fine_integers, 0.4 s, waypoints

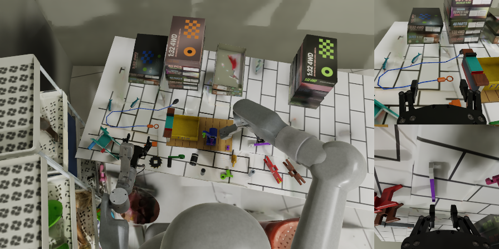R 504 -260 70, 6 -41 -91, 99 11 1, 26. L 459 229 125, 96 -13 -27, -13 -99 0, 69. Camera 68 54 1236, 38 -1 -93, 2 -100 2
50364,-25999,6965,18655,20712,-3908,2559,45914,22919,12537,24325,-1596,18511,6940

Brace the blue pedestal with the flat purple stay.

48871,-27509,3647,18393,20609,-4187,2652,45914,22919,12537,24325,-1596,18511,6940
